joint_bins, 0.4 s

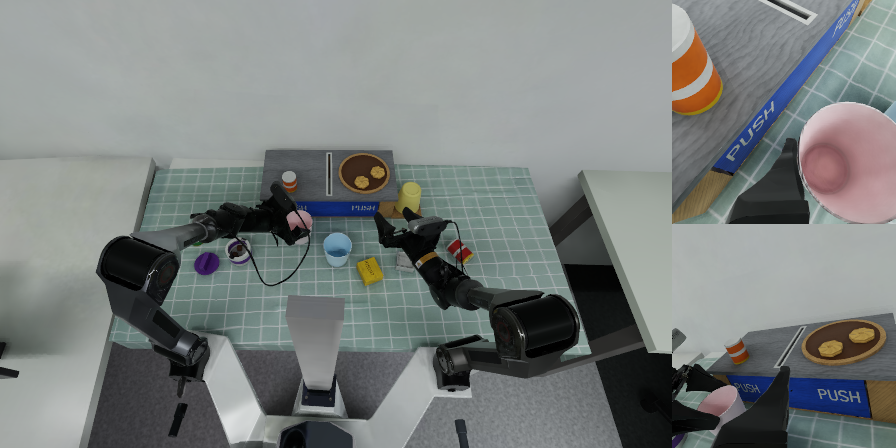R joints 17 78 -11 -14 -59 24, 309 -163 194, 88 46 -10, 41 -86 -32, 80. L joints -18 94 -46 -80 25 102, 336 80 102, 41 -58 -70, -80 -59 3, 75. Camera -162 -24 914, 52 0 -85, 3 -100 2

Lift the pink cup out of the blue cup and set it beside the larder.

128 128 128 128 128 128 203 129 131 130 117 128 142 86
